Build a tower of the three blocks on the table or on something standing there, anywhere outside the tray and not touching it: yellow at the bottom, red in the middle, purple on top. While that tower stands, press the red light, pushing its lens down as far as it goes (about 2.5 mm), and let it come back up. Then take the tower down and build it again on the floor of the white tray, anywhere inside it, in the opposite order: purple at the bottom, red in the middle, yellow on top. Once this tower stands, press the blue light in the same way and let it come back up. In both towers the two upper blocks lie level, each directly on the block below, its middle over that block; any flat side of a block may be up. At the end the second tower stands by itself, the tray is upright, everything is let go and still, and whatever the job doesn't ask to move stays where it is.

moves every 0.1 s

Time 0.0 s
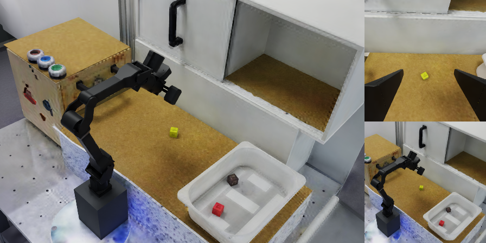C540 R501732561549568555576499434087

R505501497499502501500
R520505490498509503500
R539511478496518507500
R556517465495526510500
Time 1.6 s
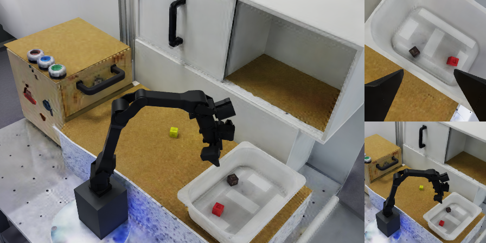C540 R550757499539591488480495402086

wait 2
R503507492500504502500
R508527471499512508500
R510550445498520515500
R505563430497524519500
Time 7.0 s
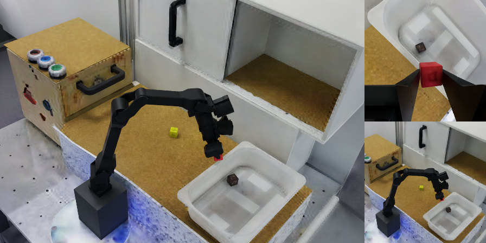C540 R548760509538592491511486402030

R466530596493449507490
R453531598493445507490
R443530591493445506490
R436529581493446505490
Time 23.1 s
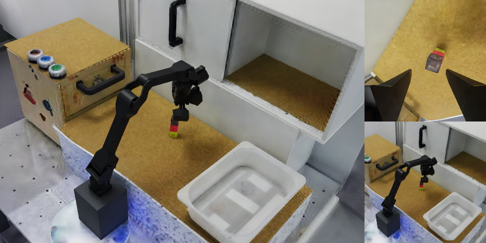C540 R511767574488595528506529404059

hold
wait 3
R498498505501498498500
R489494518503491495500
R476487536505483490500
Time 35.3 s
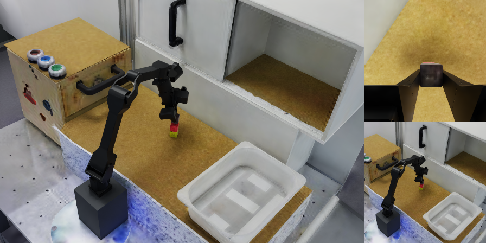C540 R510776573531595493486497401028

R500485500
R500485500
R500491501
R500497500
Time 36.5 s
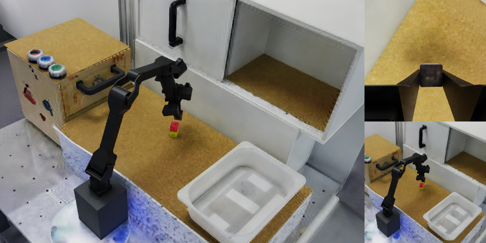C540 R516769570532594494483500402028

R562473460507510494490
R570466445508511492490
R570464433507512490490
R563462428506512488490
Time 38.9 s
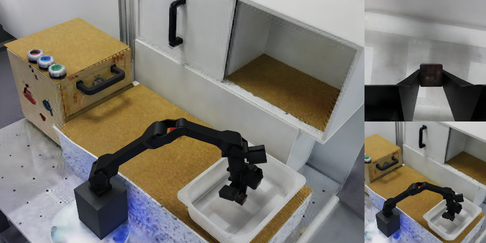C540 R572789479524595480442498419028

hold
hold
hold
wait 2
R500504500
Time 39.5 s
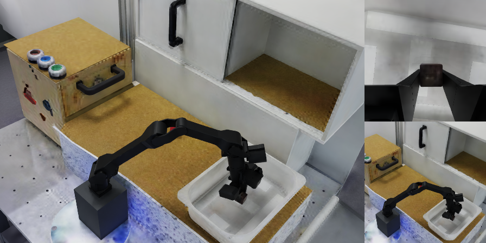C540 R573789480524595481442498419028

R500509500
R500512500
R500512501
R500511500
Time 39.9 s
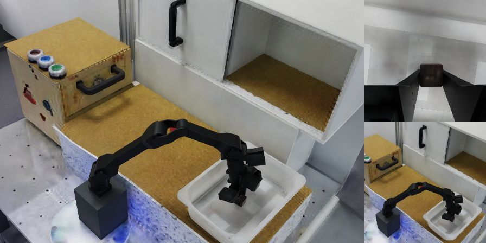C540 R572793480524595481442498419028

R500508500
R500505500
R500504500
R499503501500500500516
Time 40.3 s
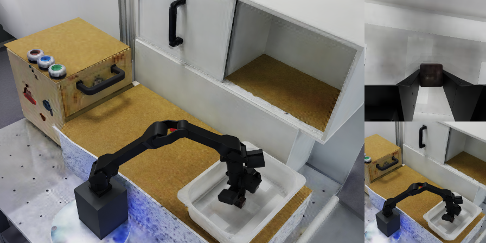C540 R572795480524595481442498419028

R500501500500500500516
R500500501500499500528
R500498500500500500514
R498494502500500501508
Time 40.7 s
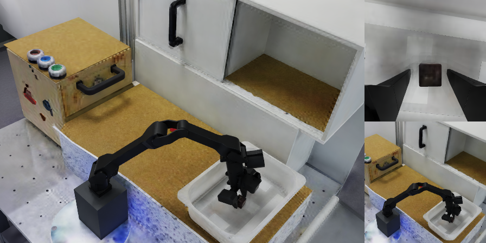C540 R572795480524595481442498419061

R497489503
R496487503
R498486503
R498486502
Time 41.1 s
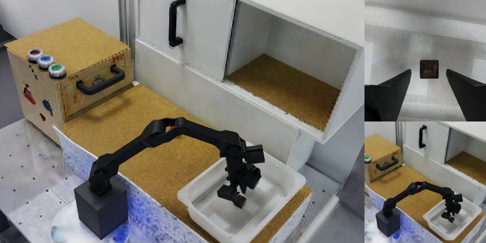C540 R571791481524595481442498419060

R497486502
R497487503
R498486503
R499490501
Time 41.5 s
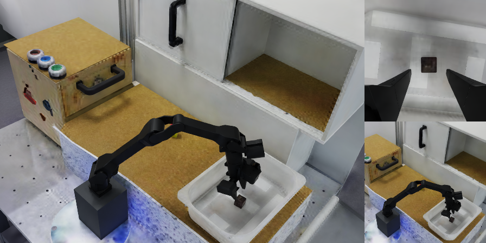C540 R570785482524595481442498419060

R499496501
hold
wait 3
R499493511500499498500
R497476538500496495500
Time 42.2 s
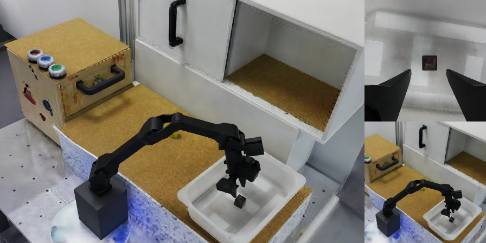C540 R570784483524595481442498419060

R490457569501492491500
R481446584503491489500
R475452577504492490500
R479468551503494494500
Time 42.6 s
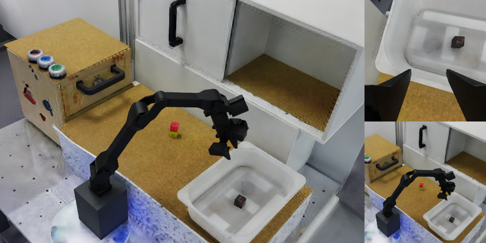C540 R563763515540591488453509412060

R490487520501497497500
R498498503
hold
hold
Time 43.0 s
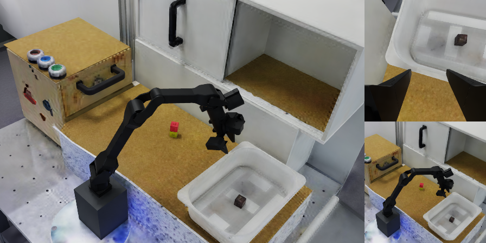C540 R562761517542590488454510412060

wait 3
R497501506500500501500
R490506523500498502500
R479511544500494504500
R467516561500492505500
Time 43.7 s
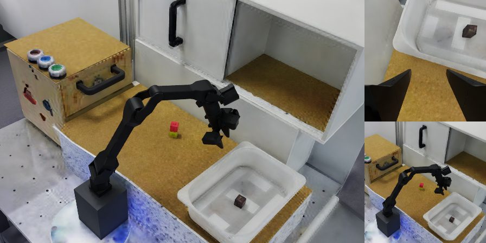C540 R556764529539592490458508409060

R455519570499491505500
R444521574498490506500
R437521570497489506500
R433519563497489505500
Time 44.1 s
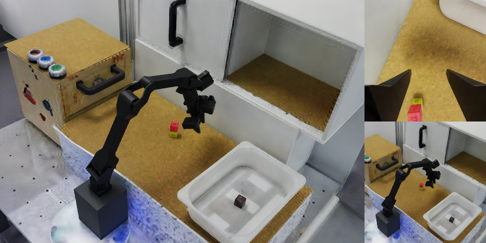C540 R533772557533594493472502404060

R434519551496490504500
R441515539497492502500
R454511526497494501500
R472506514498496501500
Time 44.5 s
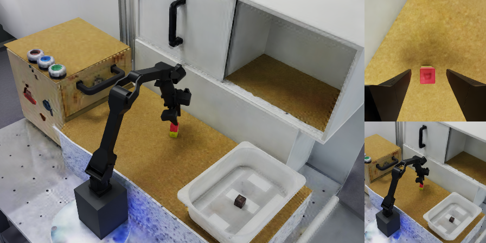C540 R513777571532595492481498402060

R490502505
R498501500
hold
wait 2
R500506499
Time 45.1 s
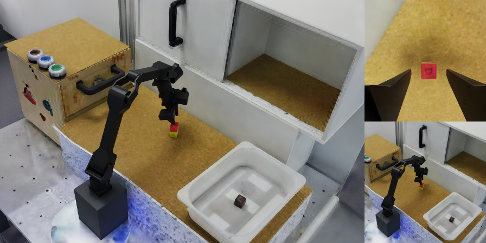C540 R510778572531595492483497402060

R500510499500501500500
R500513499
R500513499
R500513500
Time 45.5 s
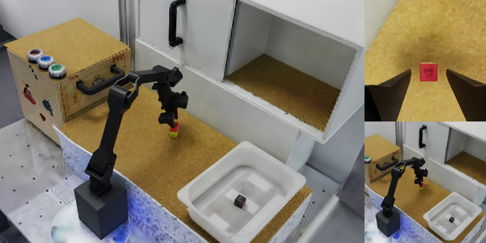C540 R510782572531595491482497402060

R500513500
R500508500
R500508500500500500490
R500509500500500500490
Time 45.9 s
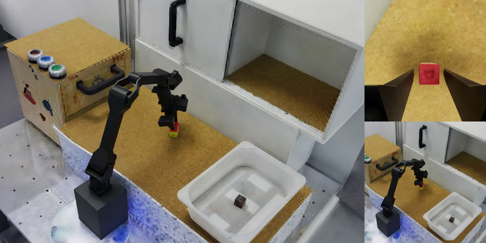C540 R510786572531595492482497402049

R500508500
R500504500500500500469
R500501500500500500466
R500501499500501500482
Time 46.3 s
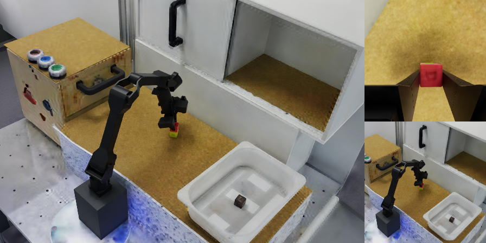C540 R510788572531595492482497402028

R500500500500501500490
R499494500500500500490
R501488500500500500490
R500485500
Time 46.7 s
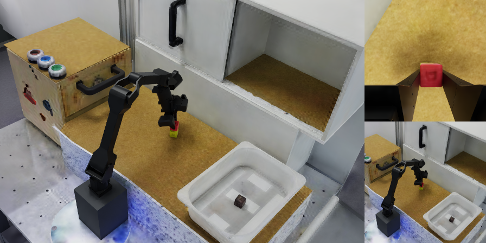C540 R510785572531595491482497402028

R500485500
R500484500
R500485500
R500491500
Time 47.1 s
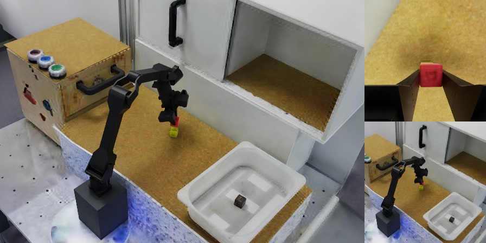C540 R510780572531595491482497402028

R500497500
hold
hold
R505498497501501500490
R520494489502503499490
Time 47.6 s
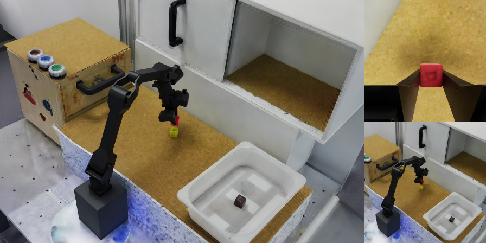C540 R511779572531595491481497402028

R539486477503506498490
R554479464504508497490
R563474450505510495490
R566470438505511494490
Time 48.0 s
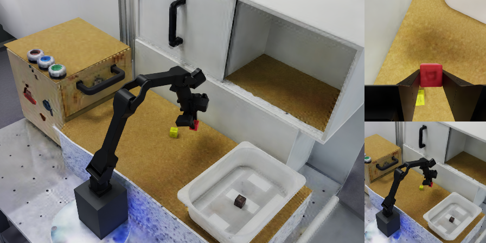C540 R534771555534594493469504405028

R563468428504511493490
R557468421502511492490
R546469421501510492490
R535472428501509493490
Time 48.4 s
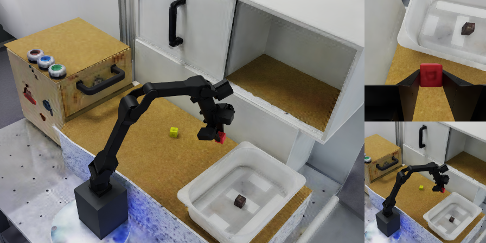C540 R555758525543590490456511411028

R523478443500507495490
R512487465500504497490
R504495487
hold
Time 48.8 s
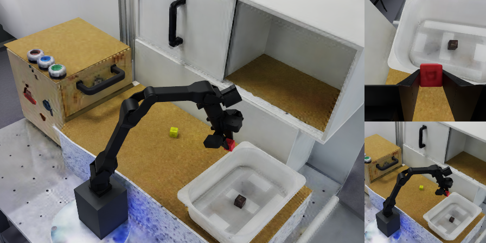C540 R560754512546588488452513414028

hold
hold
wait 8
R508516483498502504490
R522552445496507512490
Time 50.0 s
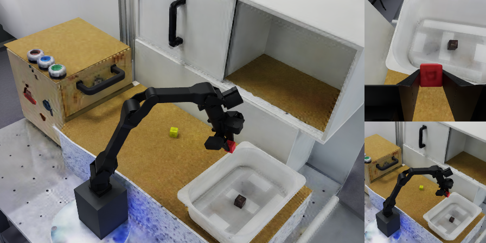C540 R562758508542590486450511414028

R526581413495510519490
R515574422497509517490
R505535463499504508490
R502506494
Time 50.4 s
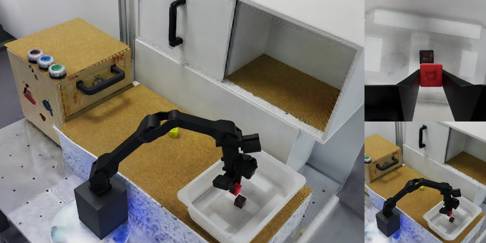C540 R567781484523595480441497419028

R501498502
hold
hold
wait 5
R504500498
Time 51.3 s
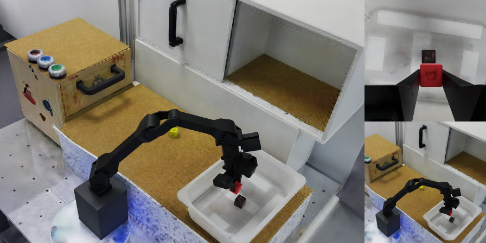C540 R567781484524595480441498419028

R508502495
R509503493
R508504494
R507506495
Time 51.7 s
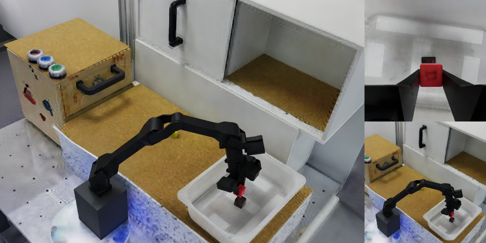C540 R570782482524595480441498419028

R507507495
R506508495
R505509496
R503508498
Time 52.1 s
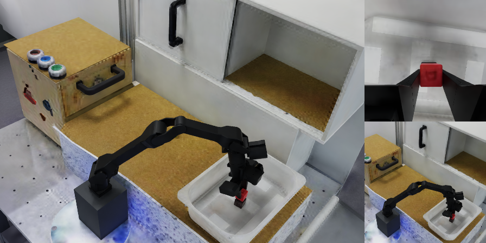C540 R573785480524595480441498419028

R501507500
R500506500
R500504500
R500502500500500500516
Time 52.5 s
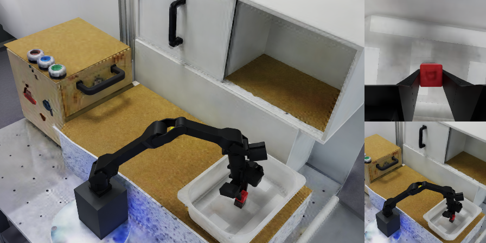C540 R573787480524595480441498419028

R499501500500500501516
R499500500500500500528
R500499500500500500514
R497495502500500500508
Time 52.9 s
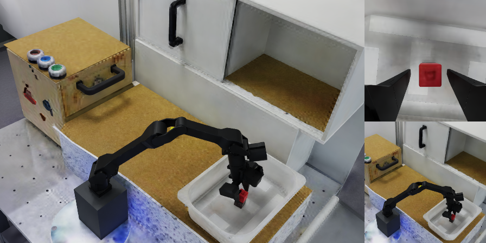C540 R573787480524595480441498419061

R495489503
R495491503
R496491503
R495490503
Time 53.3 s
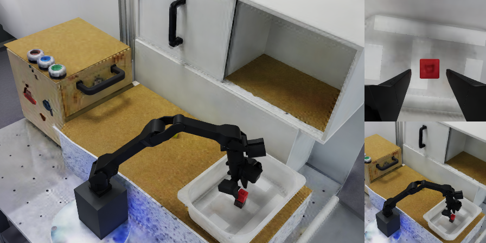C540 R571784481524595480441498419060

R494487504
R494487505
R494488503
R495487503
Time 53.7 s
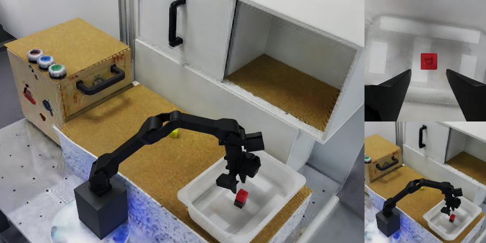C540 R569779483524595481441498419060

R495487503
R494487503
R494487504
R494487504
